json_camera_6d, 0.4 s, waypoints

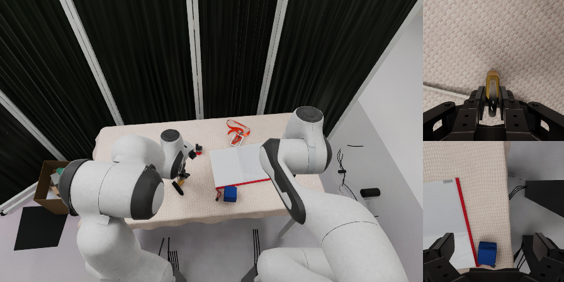R 265 108 943, 2 55 84, 0 84 -55, 85. L -149 163 1192, 0 56 83, 75 55 -38, 17. Camera 1156, 0 -56 -83
{"right": {"position": [0.265, 0.108, 0.943], "rotation": [1.000, -0.015, -0.015, 0.004, 0.835, -0.550], "gripper": 0.085}, "left": {"position": [-0.149, 0.163, 1.192], "rotation": [0.665, -0.618, 0.418, 0.746, 0.549, -0.376], "gripper": 0.017}}

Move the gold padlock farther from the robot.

{"right": {"position": [0.265, 0.108, 0.943], "rotation": [1.000, -0.015, -0.015, 0.004, 0.835, -0.550], "gripper": 0.085}, "left": {"position": [-0.151, 0.155, 1.176], "rotation": [0.666, -0.618, 0.418, 0.746, 0.549, -0.377], "gripper": 0.000}}
